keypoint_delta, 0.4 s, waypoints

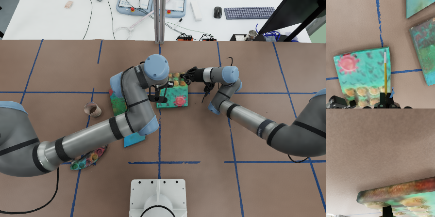R 134 797 499, -65 66 38, -50 0 -86, 0. L 1 686 368, 3 95 30, -99 0 12, 5. Camera 829, 2 94 34, 100 -2 0

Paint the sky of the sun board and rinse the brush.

R499503498502502502498502494 L505525508499501499490501503
